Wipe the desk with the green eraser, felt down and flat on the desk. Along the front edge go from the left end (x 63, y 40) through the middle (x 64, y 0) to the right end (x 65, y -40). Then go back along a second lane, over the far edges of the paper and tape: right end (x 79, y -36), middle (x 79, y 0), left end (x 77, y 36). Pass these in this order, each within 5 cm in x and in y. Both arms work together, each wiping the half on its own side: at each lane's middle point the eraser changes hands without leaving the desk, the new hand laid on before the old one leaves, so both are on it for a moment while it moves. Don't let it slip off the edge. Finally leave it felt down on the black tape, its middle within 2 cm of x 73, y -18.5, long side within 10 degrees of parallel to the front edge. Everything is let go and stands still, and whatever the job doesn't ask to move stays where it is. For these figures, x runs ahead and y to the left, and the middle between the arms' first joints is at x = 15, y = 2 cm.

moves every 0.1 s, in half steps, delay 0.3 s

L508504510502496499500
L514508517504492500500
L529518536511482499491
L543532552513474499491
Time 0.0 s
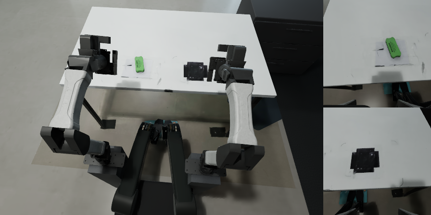C560 R567658383509566575600497491073 L442657392506568573600500491073

L548550562513468499488
L544558571513462499500
L531550563513464499494
L529548564516462500496
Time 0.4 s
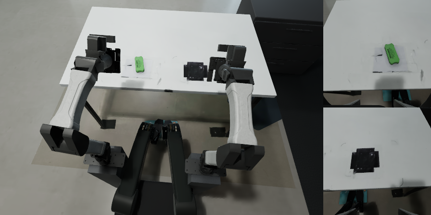C560 R567658383509566575600497491073 L449659397502562578600501497062

L531548563519462501492
L532546558517464502500
L534558557515466503496
L532562558515464503491
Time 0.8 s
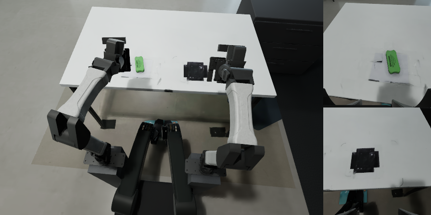C560 R567658383509566575600497491073 L456665407490556582599501512042

L530560554515466503500
L534564552515466506496
L534564552515466506491
L535558554517466506500
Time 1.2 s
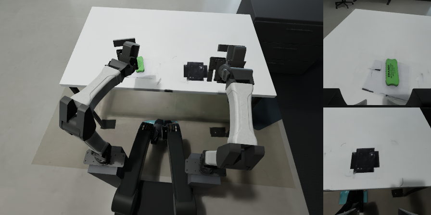C560 R567658383509566575600497491073 L463672415478550584597501525041

L535550554519468505496
L533540550521470504491
L527532544520472503500
L522526536517476502505
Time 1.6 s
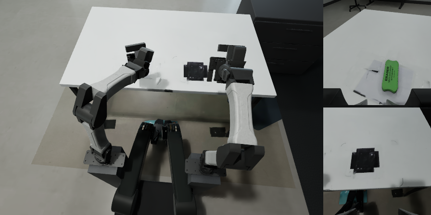C560 R567658383509566575600497491073 L469683422466546582593504537030

L512518521512484500500
L509518516508486502494
L511520515506488503494
L514526517506490503500
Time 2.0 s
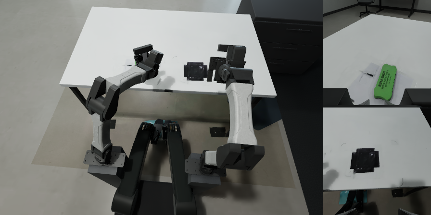C560 R567658383509566575600497491073 L474688429455538581588502548025

L516532512503492505500
L514532508502492503500
L512526509502492503500
L512524509502492503500
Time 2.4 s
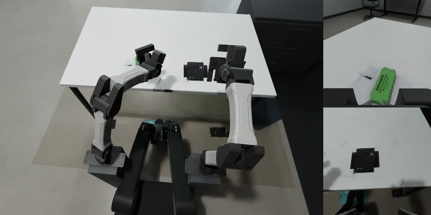C560 R567658383509566575600497491073 L475689431451535580586501552018

L511526508502492503500
L508526502500494504500
L505526497497496504500
L503522496
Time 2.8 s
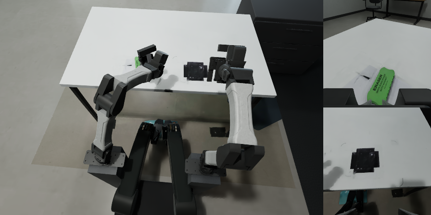C560 R567658383509566575600497491073 L476690433449534579584500554018

L503520496
L503520496496500505500
L503520496496500505500
L503520496496500505500
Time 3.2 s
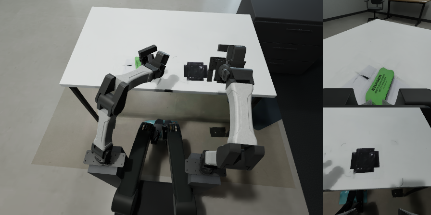C560 R567658383509566575600497491073 L477691434448533579583499555018

L503516496
L501510497
hold
hold
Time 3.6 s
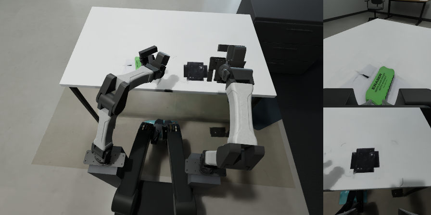C560 R567658383509566575600497491073 L477693433447533578583501555018

hold
R500500500501502502500 L484508525
R500500500500504504500 L471516551
L471518559
L463526573
L465528577503502496500
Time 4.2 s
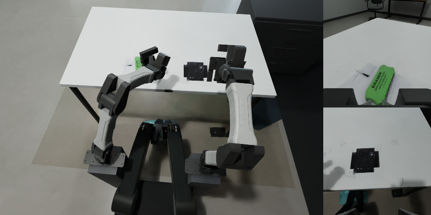C560 R567658383509566575600497491073 L477695435447533578583503555018

L476526575504504495500
L489538554504504495500
L498548533504506495500
L498560508503512496500
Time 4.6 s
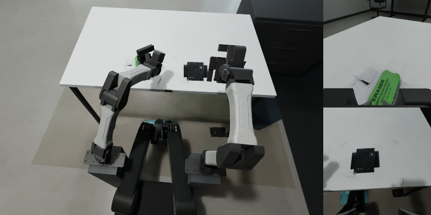C560 R567658383509566575600498490073 L470701445444533576582504558018

L489574492503518496500
L470564480501530497500
L452556472494542501500
L434554468485552506500
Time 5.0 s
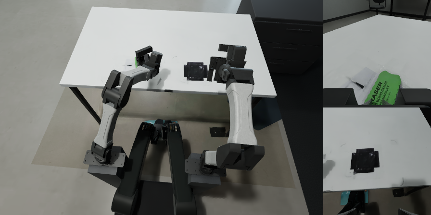C560 R567658383509566575599498490073 L469707447446531578582500557018

L421556469481556511500
R498502501 L414556468478558514500
R495504503500496500500 L413558466477560517500
R487510510502492499500 L412558462477562517500
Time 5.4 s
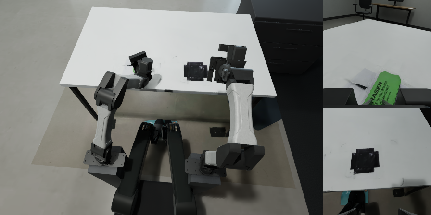C560 R567657383509566575599498490073 L464707445462526589591492542018

R478514514504488500500 L417558457477562515500
R470522519504484500495 L416558453477560513500
R463530520503480501495 L417562450477556513500
R464528518502480499500 L435562449476548511500
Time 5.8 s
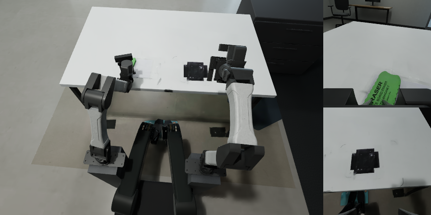C560 R567657384509565576599498490073 L448706444488524596599495514018

R463526520503480498500 L439564445477542508500
R461530524505478497500 L439568440476536506500
R459534525505476497500 L434568439476532506500
R456538527506474499493 L424568437475524505500
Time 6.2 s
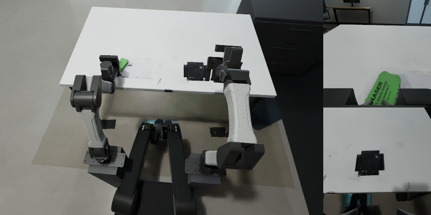C560 R563659387504563577600499496067 L434706442507524597600499493018

R453536531506472499493 L420568435474522503500
R453536531506472499495 L429570434473520501500
R446540535506470499500 L428566432474518498500
R443546537506468499495 L425564432474516498500
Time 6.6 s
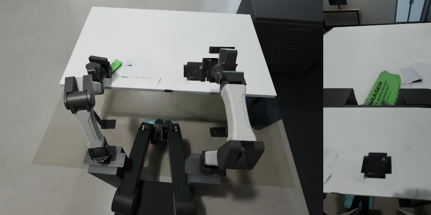C560 R558663390496561579600499505055 L422707439518523596598502481018

R446546535506470499495 L433562437473512497500
R439550539509466500493 L464566424473512497500
R432552542510462501500 L498570410472512495500
R443542534509468500500 L516570418474510494500
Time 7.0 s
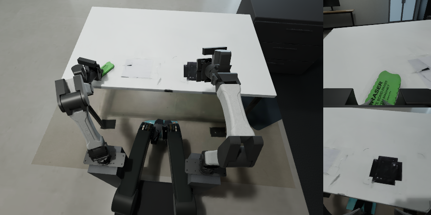C560 R551667395486558580598500518053 L409707434524523594597504474018

R443542534507468501495 L547570433473510492500
R442540532510468501495 L576574451474514490500
R442540532510468501500 L588574456474514490500
R440548531507466501496 L610574459473518488500
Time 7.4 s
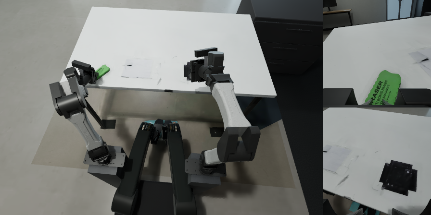C560 R543672401474554580595500530050 L406707429526524594596507472018

R437550531507464501500 L623578461470518487500
R439548530508466502500 L619580459467518486500
R438548528508466502500 L620580456467516486500
R438548528508466502500 L616582454465516487500
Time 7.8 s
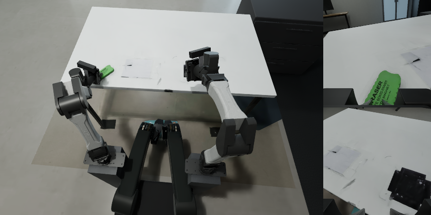C560 R536677406463550578590500543033 L417707430530522593594511467018

R439546527508466502500 L611580452465516487500
R439546527509466504493 L615582452464518488500
R439540527509466504493 L612584451462518489500
R441532526511468503500 L605584451462516489500
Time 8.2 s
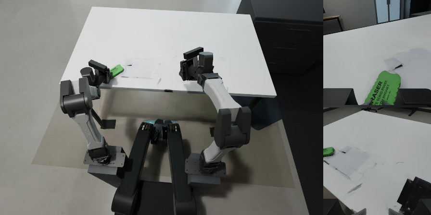C560 R529682412451547574584501555039 L432706431536521591591511461018

R439526527512468505500 L604582453463516491500
R440520529512468505500 L603582454464516493500
R445516528515470506500 L597582457463516495500
R448518526512470505493 L599582461463516495500
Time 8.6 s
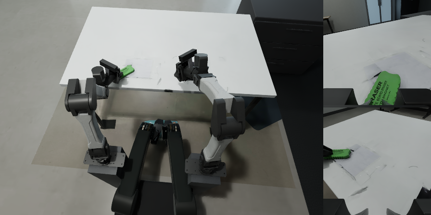C560 R522689415441545567576503565032 L447706431543521588588509454018

R448520522512472505493 L599582463464516497500
R450520521509474504500 L592582465465514499500
R452520517509474504500 L592582465465516499500
R455520514508476502500 L591582466464516502500
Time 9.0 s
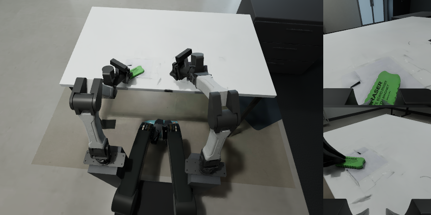C560 R517692420433540563569503572024 L460706431549521585585508449018

R459520513508478502500 L585582464464516502500
R462520510506480503495 L587582459465516503500
R464520509506480503495 L588582453466516505500
R467520507504482503500 L584582453466516505500
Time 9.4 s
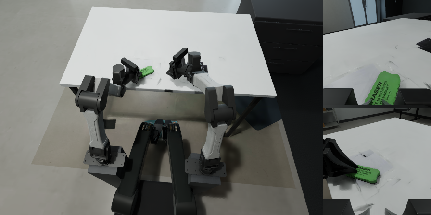C560 R511694424426537557562502579025 L476706433556521580581507442018

R472516504505484502500 L583578440466516505500
R476514502504486500500 L572576432467514507500
R478514498503488501500 L561576429467512507500
R481514499502490499500 L541574438468510509500
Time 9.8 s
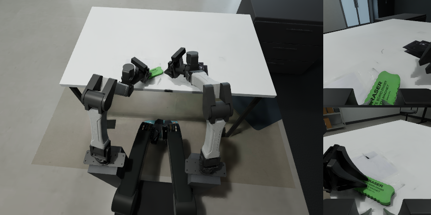C560 R508696426423535553558502582019 L488706432561522577577507437018

R484516495502492499500 L519560448470508508500
R485516494502494499500 L502548455470506508500
R485518494502494499500 L497538458470506508500
R487518493500494500500 L496528461472506507500
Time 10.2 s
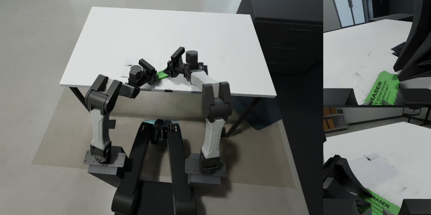C560 R507696427421533552555502583019 L498707428564522574575506434018

R490520494499494498500 L497524463474506507500
R494518494 L498518467478506505500
R500512496 L499512469480506504500
R501506497 L498506471481506504500
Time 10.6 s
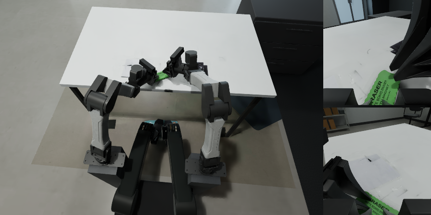C560 R506696427420533551554501584019 L498707427563526573575504434018

R501504497 L499502473486506503500
R501502497 L498502476488506502500
R501504497 L500502479489506501500
R501504497 L501502481491506500500
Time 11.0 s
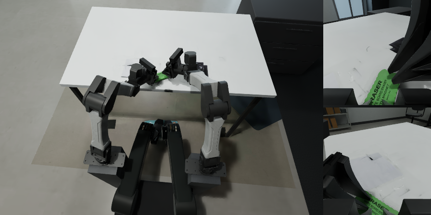C560 R505697426420533550553500585019 L497707426563530572575502433018

R501502497 L501500481491506500500
R501504497 L501500481491506500500
R501504497 L501500481491506500500
R501502497 L500502484493504499500
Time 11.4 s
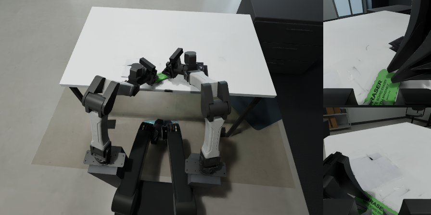C560 R505697426420533550553500585019 L497707425563531571574502433018

R501504497 L500502488
R501502497 L499502494
L498502497
hold
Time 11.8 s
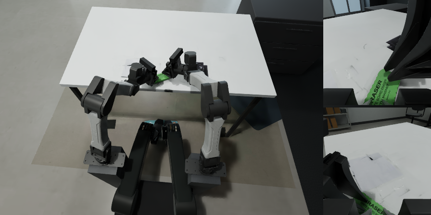C560 R505697426420533550553500585019 L498706423564533569573500432018

hold
hold
hold
hold
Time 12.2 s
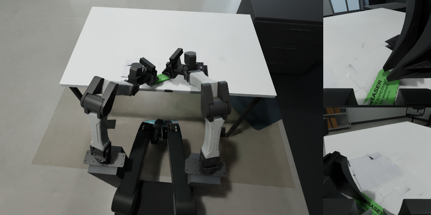C560 R505698426420534549553501585019 L498707423565534568573499431018

R499528503 L500504500
R499558507 L500510500
R499574510500502500500 L501512502
R503588510 L506528503
R506584506505504502500 L511544503
R510586501505504502500 L516558505
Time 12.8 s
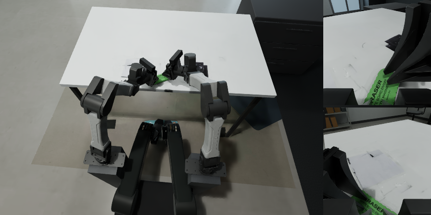C560 R505704425420535549553503585019 L498707423565534568573499431018

R539578496497506499500 L544560505499502503500
R567568488489508497500 L572560501496504505500
R587562479481510495500 L594564496490506506500
R594564475476512493500 L594540491486508508500
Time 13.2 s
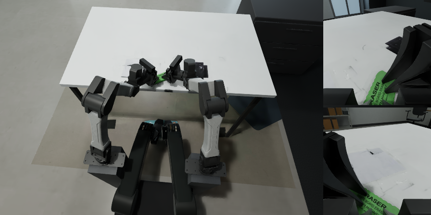C560 R505707427418526550551495586019 L499707424565529570573501432018

R588564474473512492500 L583518488483508507500
R573566471473510492500 L569498489482506508500
R554566474475510491500 L543500499487502505500
R566564475476514493500 L535474510493500504500
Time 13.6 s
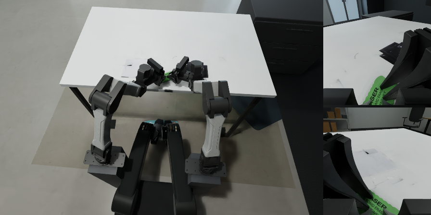C560 R515707427418524553553493585019 L512706425568528568570502429018

R579564474474516494500 L537456514499500503500
R594562475474520494500 L548432517501502502500
R608564476474524494500 L562420513506506499500
R614566475474528494500 L566418511506508499500
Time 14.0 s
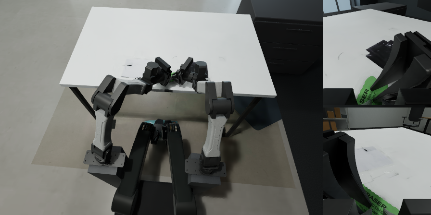C560 R520707426419524553553493585019 L518705422569536563568498426018

R619566475474528494500 L565426510504508500500
R595566477474526494500 L544450510
R597568476475528496500 L530472513
R600572474475530496500 L516494516
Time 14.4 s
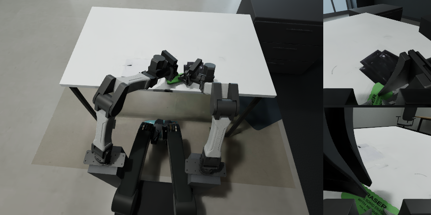C560 R533707425422524558559494581019 L528692423572534560564499423018

R614572471475534496500 L512500521
R603572475475532496500 L515496523
R605576476473536497500 L511492533504496500500
R607578475473536497500 L508492539504494500500
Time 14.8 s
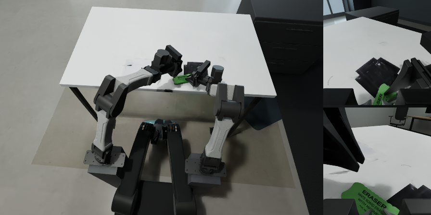C560 R544707424427523564564494576019 L531688423573535558563499422018

R618580473471540498500 L504492548504494500500
R606580473471538498500 L504494544504494500500
R610582471470540500500 L497496552504492500500
R611584470469542501500 L487500562504490500500
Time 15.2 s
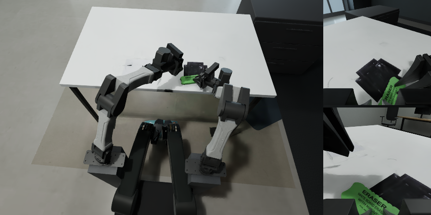C560 R555707423433522570571493570019 L532686425573536558563499422018

R619582471469546501500 L484500573504490500500
R631584468467548502500 L478502579504490500500
R633584467468548504500 L478504579504490500500
R630584466466548505500 L478504576504492500500
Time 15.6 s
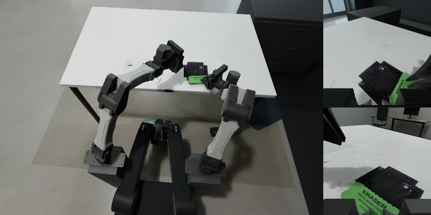C560 R565707423439522576577492564019 L532685429572536560564499423018

R633584467466548505500 L479508573504492500500
R632584470466546505500 L479510573504494500500
R630584471467546507500 L476510573504494500500
R631586475467542507500 L476512573503494501500
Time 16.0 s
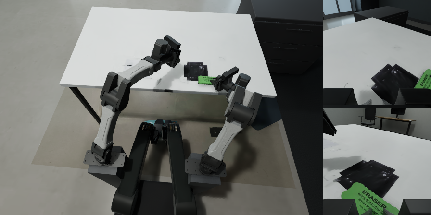C560 R582707421449521584584492553019 L527685440569535564568498427018

R630586478468540509500 L475512571503494501500
R626586480468538509500 L477512565504494500500
R601586505468534509500 L479516560504494503500
R578586532468530509500 L479518557504494503500
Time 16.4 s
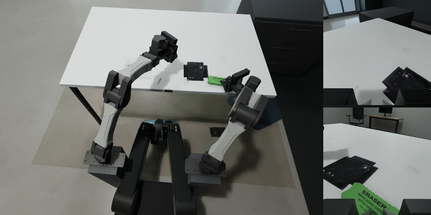C560 R597707421459521589590493543019 L524686450567535566571498430018

R556586542471526509500 L484516553
R535586551471528509500 L485514543
R518586557471528509500 L487514535
R505584566471526509500 L490512531
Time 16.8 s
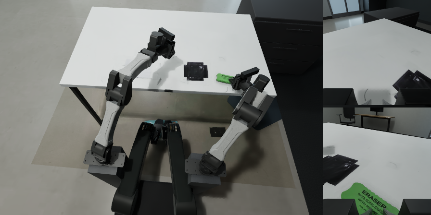C560 R608707426464522591592493538019 L521687456565535568573498432018

R494586572471524509500 L494510526
R488588569470520512500 L497510523505498502500
R486588565471518514500 L497510520505498502500
R467590552469516515500 L497510520507498501500
